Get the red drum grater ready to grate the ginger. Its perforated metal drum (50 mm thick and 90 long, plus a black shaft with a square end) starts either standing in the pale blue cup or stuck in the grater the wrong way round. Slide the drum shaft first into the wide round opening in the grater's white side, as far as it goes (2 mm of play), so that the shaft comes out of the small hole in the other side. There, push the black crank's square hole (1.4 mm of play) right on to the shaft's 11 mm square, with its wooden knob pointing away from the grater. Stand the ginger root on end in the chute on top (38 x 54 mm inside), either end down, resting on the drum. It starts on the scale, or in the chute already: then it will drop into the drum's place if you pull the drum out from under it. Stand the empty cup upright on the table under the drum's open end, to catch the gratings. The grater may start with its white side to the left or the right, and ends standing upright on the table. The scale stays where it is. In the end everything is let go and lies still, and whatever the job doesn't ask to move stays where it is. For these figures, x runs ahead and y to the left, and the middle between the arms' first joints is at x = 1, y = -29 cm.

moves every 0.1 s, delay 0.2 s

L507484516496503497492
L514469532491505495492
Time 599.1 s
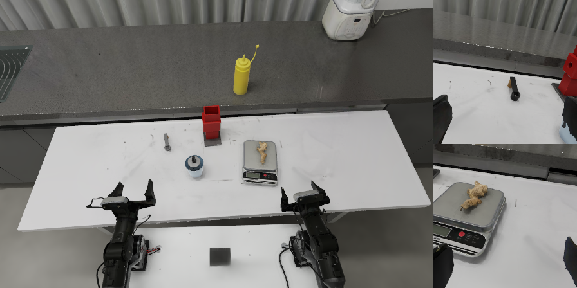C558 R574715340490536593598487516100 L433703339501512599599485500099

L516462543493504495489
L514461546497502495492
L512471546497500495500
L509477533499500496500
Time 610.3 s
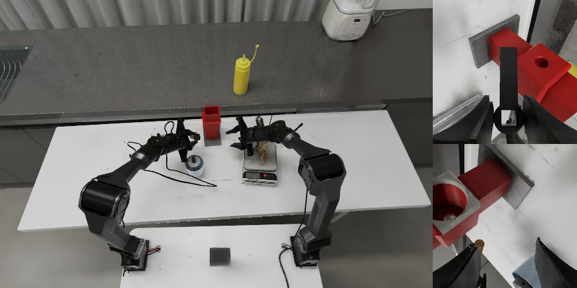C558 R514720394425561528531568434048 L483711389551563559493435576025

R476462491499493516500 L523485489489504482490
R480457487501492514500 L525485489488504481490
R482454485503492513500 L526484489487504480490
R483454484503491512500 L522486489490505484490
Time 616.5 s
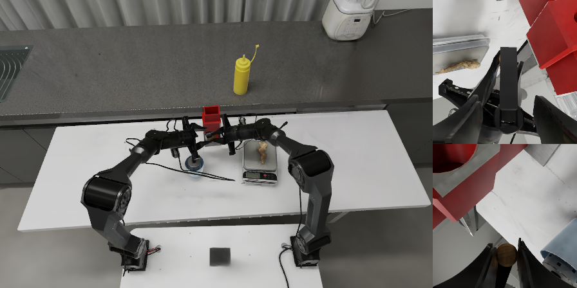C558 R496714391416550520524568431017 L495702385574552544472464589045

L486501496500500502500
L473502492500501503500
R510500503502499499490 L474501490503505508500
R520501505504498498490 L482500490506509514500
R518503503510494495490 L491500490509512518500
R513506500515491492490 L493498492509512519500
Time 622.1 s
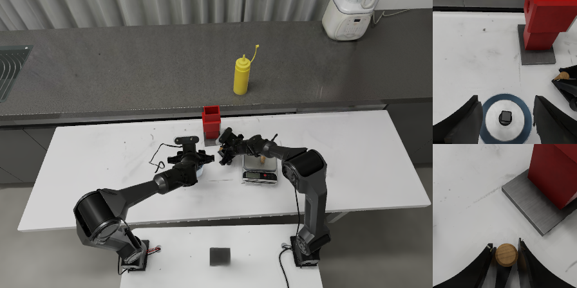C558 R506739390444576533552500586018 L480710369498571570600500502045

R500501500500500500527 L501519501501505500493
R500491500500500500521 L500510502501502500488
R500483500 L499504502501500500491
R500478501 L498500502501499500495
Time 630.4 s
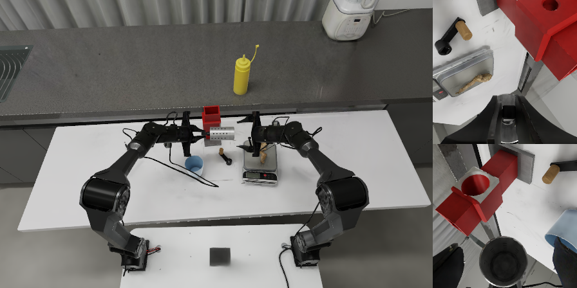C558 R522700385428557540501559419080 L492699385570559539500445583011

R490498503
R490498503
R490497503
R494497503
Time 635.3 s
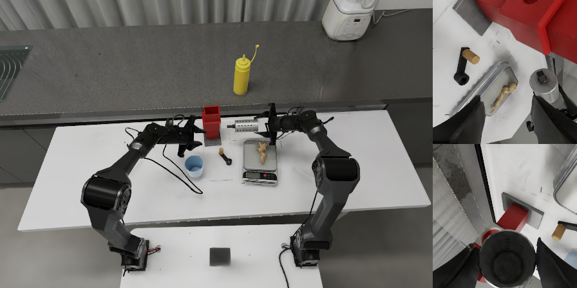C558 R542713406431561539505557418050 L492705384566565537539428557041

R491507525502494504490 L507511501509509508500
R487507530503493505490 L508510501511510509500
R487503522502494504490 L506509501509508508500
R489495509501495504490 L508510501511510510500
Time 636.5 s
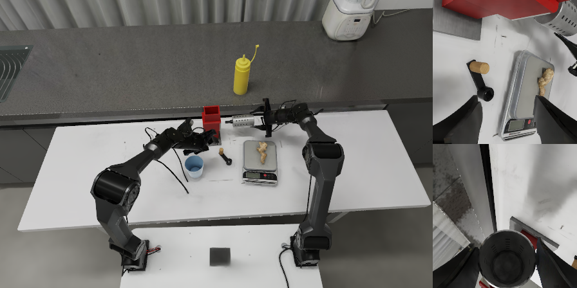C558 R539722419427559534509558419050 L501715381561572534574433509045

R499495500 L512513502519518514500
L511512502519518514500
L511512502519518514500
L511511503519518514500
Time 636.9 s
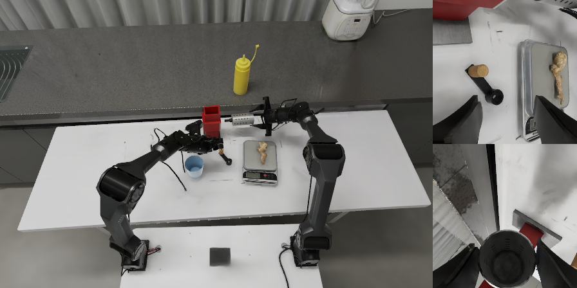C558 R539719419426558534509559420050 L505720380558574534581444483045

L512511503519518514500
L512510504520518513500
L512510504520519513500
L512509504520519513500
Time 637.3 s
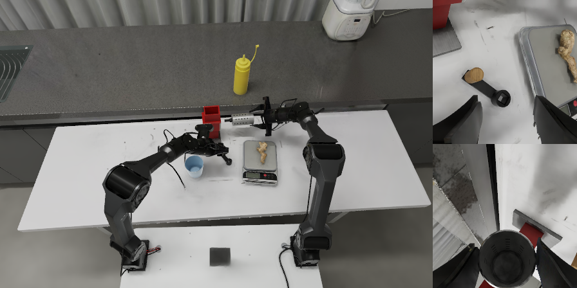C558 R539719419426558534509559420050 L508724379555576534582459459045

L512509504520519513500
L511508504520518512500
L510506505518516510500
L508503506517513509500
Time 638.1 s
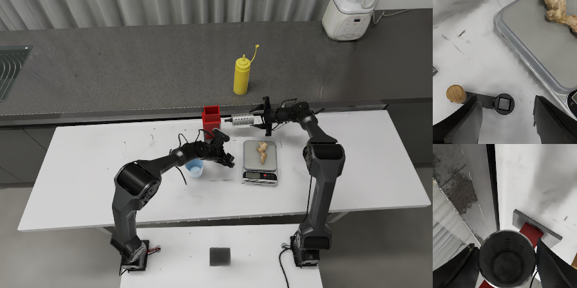C558 R539719419426558534509559420050 L514731378552578534569486429045

L507500506514510506500
L505499507511506504500
L503496507509503503500
L502495508508502502500
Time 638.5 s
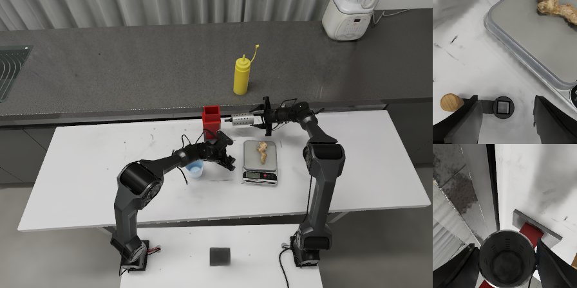C558 R539719419426558534509559419050 L516733378552578535561495421045

L501494508507501501500
L501494508507501501500
L501494508506500501500
L501495506505501501500
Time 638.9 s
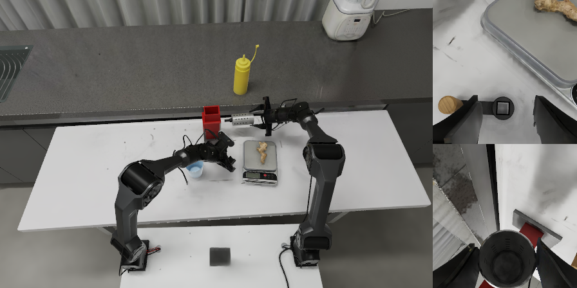C558 R539719419426558534509559419050 L516733378551578536560497420045

L501496504503501500500
L500497502
L500498501
hold
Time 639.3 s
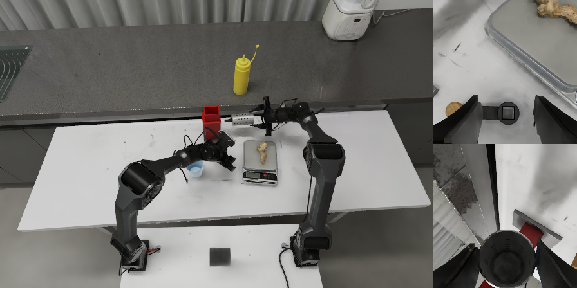C558 R539719419426558534509559419050 L516732379551577538559501420045

hold
hold
R492499500 L500510500
R485499499501500501490 L501519500
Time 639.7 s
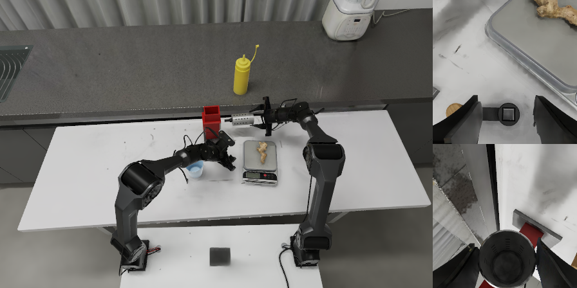C558 R539719419426558534509559419050 L516732379551577539559501420045

R486498499 L500520499
R486499499 L499524497498501501500
R488499498 L499523495
R489499498 L499523494
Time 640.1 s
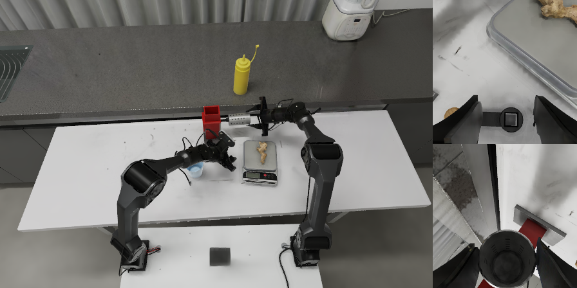C558 R534719418425557534508559420050 L517735381552575540560502420045

R493499499 L499519494
R494500499 L499513494497501500492
R493500499 L500508493497502500492
R492500499 L500507492497502500500
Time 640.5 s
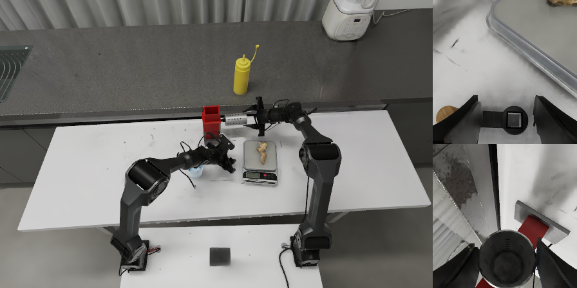C558 R531719418425557534508559420050 L517740381551575541560502420042

R492500499 L500507491497502500494
R493500499 L500507491497502500495
R493500499 L500506493497502500500
R496500499 L501504494497502500466
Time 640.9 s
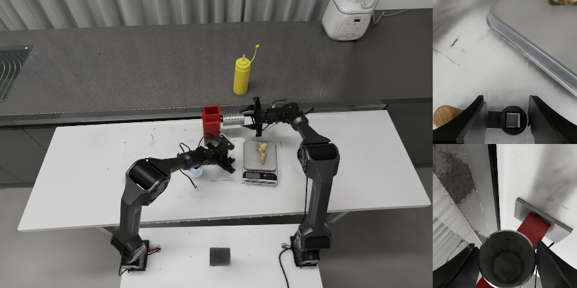C558 R528719418425557534509559420050 L517740381552575541560502420034

L501502496498501500466
L501501496499501500475
L501501497499501500475
L500501498499501500475
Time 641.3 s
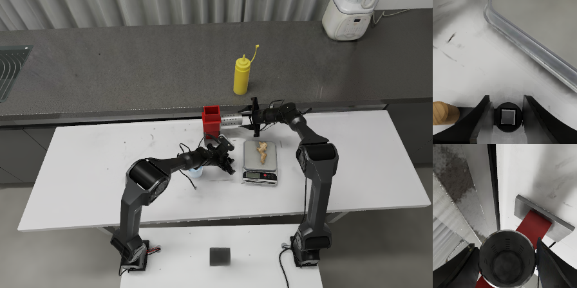C558 R526719418425556534509559420050 L516741380551576540560502420025

L500501498
L500501498
hold
hold
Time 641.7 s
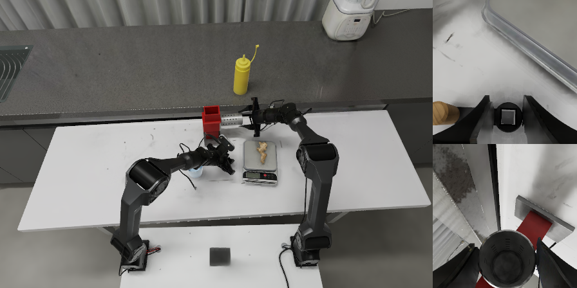C558 R527719418425557535508560420050 L517741380552576539559501419025

R494500499 L500489500499499499490
R488500499 L499478501
R483500498 L495476506495493496490
R482500498 L491475514494488493490
R482500498 L488476523493483491490
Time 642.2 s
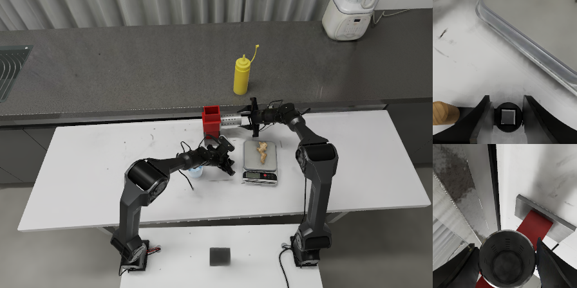C558 R524719417426557535508559420050 L516740377552579533559496419025

R482500499 L486477526493481489490
R482500499 L486479525492480489490
R482499499 L486479524491480488490
R481499499 L487479523491479488490
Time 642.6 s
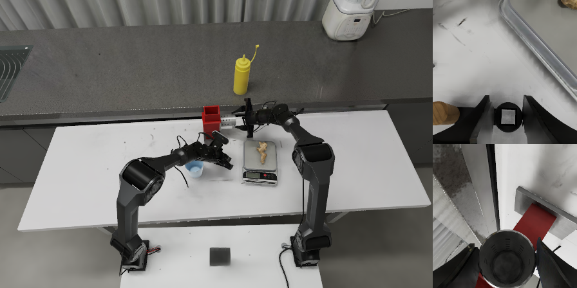C558 R519719417426557535508559420050 L512737379552579532569482430025

R481499499 L486479522490479488490
R480499500 L486480521490480487490
R480500500 L486480521490480487490
R486500500 L486481520490480487490
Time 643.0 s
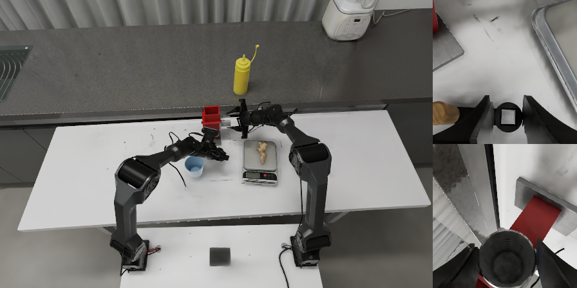C558 R514719416426557535507559420050 L507735383554578531579466450025

R492500501 L485481519490480488490
R496500502 L485481518490480488490
R497500502 L485481517490480487490
R497500501 L485482517489480487490
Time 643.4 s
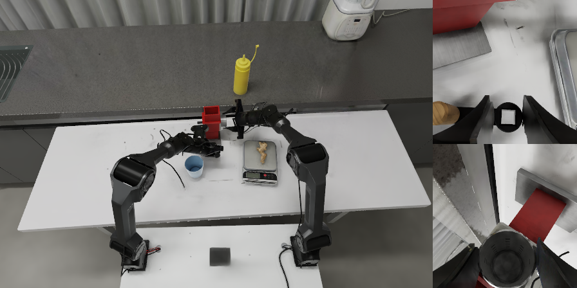C558 R510719415426557535507559420050 L501733386555577531583450476025

R498500501 L485483516489481487490
R498500501 L484484515488481487490
R498500501 L484484515488481487490
L484484515488481487490
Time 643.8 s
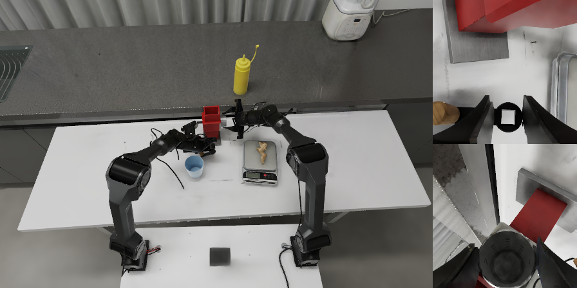C558 R510719416426557535507559420050 L496731389558575531579439501025

L485484515488481487490
L485483515488481486490
L485483516488481486490
L485483517488481486490
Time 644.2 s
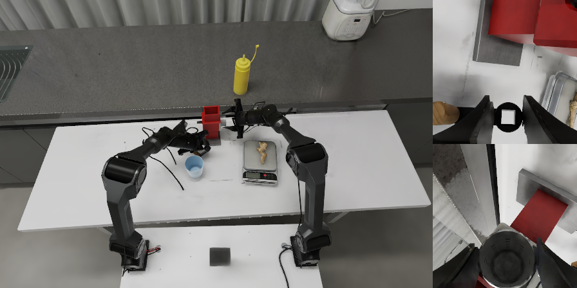C558 R510719416426557535508560420050 L491730391560574530571433523025

L485483518488481486490
L485484518488482485490
L485485518488482485490
L485486519488482484490
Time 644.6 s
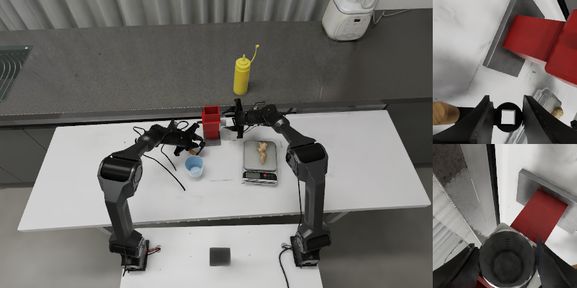C558 R510719416426557535508560420050 L485727394563571532555431546025

L485487521487482484490
L484486522487482483490
L484485523488483483490
L484484525488483482490
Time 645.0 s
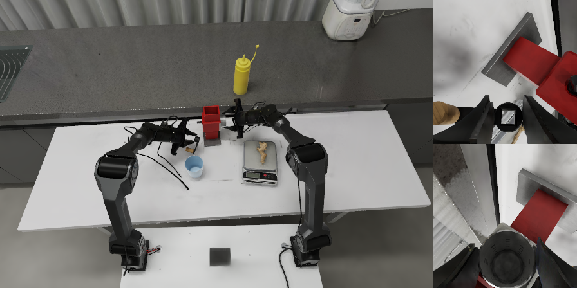C558 R510719416426557535508560420050 L479725399566567534533434567025

L486483525489484483490
L491485520492488486490
L493485518494490487490
L495485517495491488490
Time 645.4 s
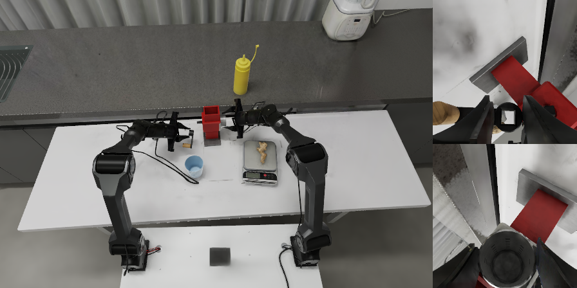C558 R510719416426557535508560420050 L473723405569563537512440579025

L495485517496492488490
L496484516497492489490
L499485513498494491490
L504486511499496492490
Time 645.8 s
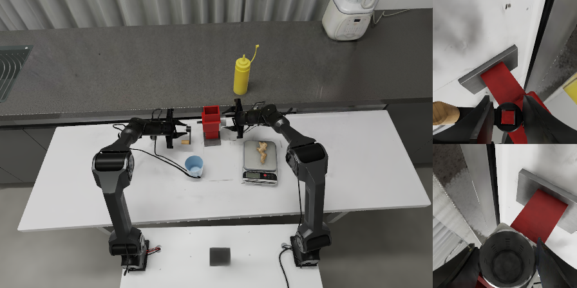C558 R510719416426557535508560420050 L471723408570560538503444583025

L508486509500497493490
L510486508501497494490
L512486508501497494490
L510486508501498494490
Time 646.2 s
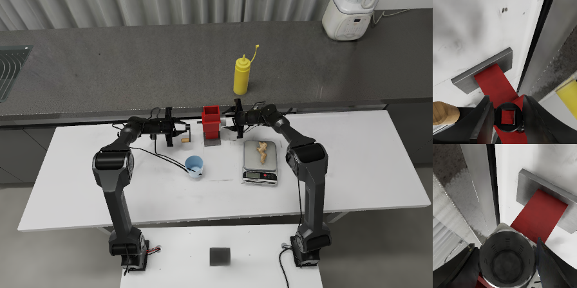C558 R510719416426557535508560420050 L470722410571559539498447585025

L508487508502498495490
L505487508502498495490
L505487507502498495490
L505487507502498495490
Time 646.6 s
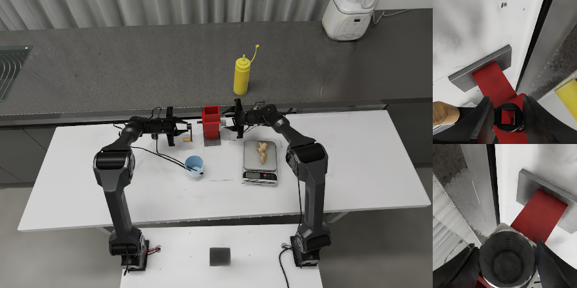C558 R510719416426557535508560420050 L472722410571559539497447585025

L505487507502498495490
L504489505502498496490
L503493503
L502496501
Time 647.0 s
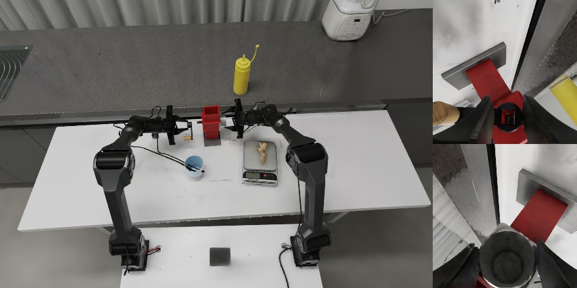C558 R510719416426557535508560420050 L472720411572556541494447584025

L501498500
hold
hold
hold
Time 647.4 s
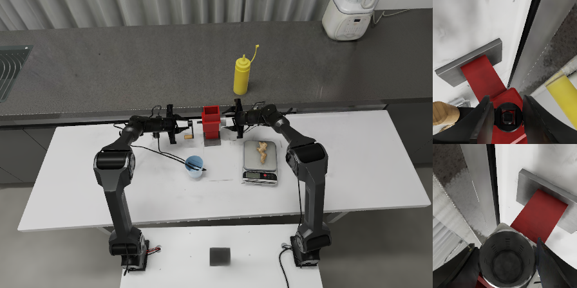C558 R510719416426557535508560420050 L473719412573555542492446584025

L504499500
L507499501
L510498502500501501490
L510498503
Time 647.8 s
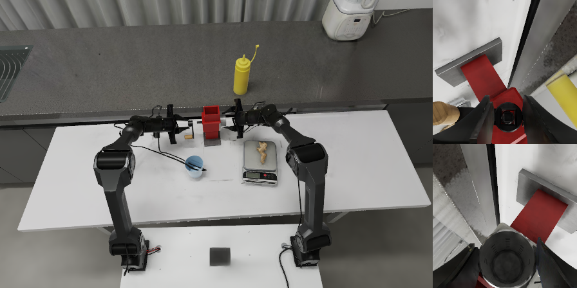C558 R510719416426557535508560420050 L474719412573555541493446584025

L506499503
L502503501
L499504501
L498504501
